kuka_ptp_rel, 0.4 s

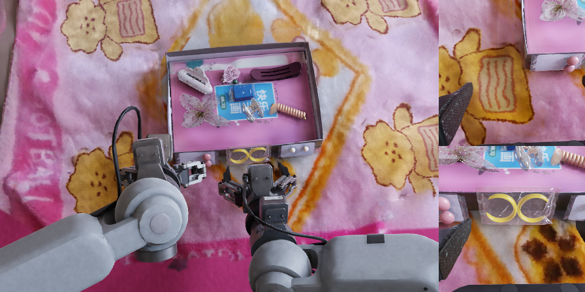R joints -23 66 -71 98 73 9 73, 425 27 45, 76 8 -65, 12 -99 2, 100. L joints 41 -37 30 -122 -98 17 -72, 400 195 107, 48 6 -88, 12 -99 0, 100. Camera 99 85 1055, 34 1 -94, 3 -100 0

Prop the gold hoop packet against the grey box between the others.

R: PTP_REL {A1 0.25, A2 -2.75, A3 8.97, A4 13.14, A5 6.97, A6 -11.71, A7 7.53}
L: GRIP(100.4)
